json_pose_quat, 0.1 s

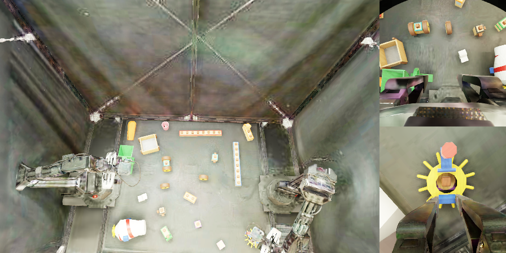R -231 -336 48, 17 23 -96, 85 -53 3, 20. L 29 312 214, 6 -35 -94, -100 -2 -6, 51. Camera -219 11 1244, 44 0 -90, 3 -100 2
{"right": {"position": [-0.231, -0.336, 0.048], "rotation": [0.056, -0.864, -0.483, -0.132], "gripper": 0.020}, "left": {"position": [0.029, 0.312, 0.214], "rotation": [0.105, 0.697, -0.694, 0.146], "gripper": 0.051}}

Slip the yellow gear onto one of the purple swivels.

{"right": {"position": [-0.230, -0.335, 0.046], "rotation": [0.056, -0.865, -0.481, -0.132], "gripper": 0.000}, "left": {"gripper": 0.052}}
